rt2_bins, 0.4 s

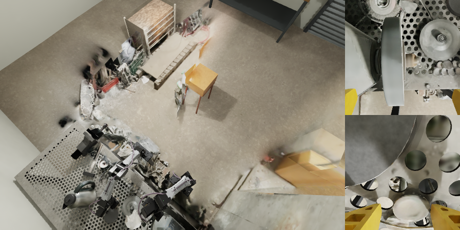R 454 -127 17, 1 3 -100, 5 -100 -3, 48. L 273 170 312, 47 -2 -88, -3 -100 0, 94. Camera 78 199 1639, -31 -25 -92, -63 78 0

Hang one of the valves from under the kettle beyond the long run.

0 128 128 127 129 127 128 123 128 128 128 128 128 128 0
